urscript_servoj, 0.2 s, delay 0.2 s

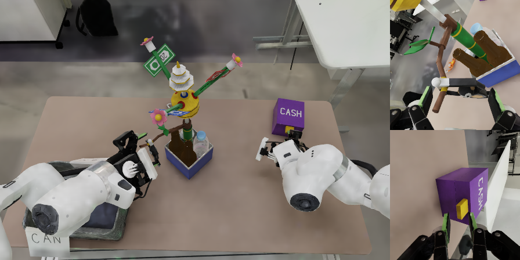R joints 17 -11 -7 -154 -132 150 60, 510 -356 86, 84 -21 -51, 50 -11 86, 33. L joints -12 -27 -14 -168 29 206 24, 409 115 215, 70 -50 -50, -70 -33 -64, 88. Camera 28 -5 952, 51 -2 -86, -2 -100 0
servoj([0.3018, -0.1922, -0.1154, -2.6915, -2.3111, 2.6266, 1.0524]) # right
rq_move(158) # right
servoj([-0.2033, -0.4696, -0.2489, -2.9398, 0.4994, 3.5911, 0.4150]) # left
rq_move(0) # left

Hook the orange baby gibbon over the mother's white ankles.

rq_move(159) # right
servoj([-0.3603, -0.6134, -0.0526, -2.9692, 0.6350, 3.4647, 0.3417]) # left
rq_move(3) # left
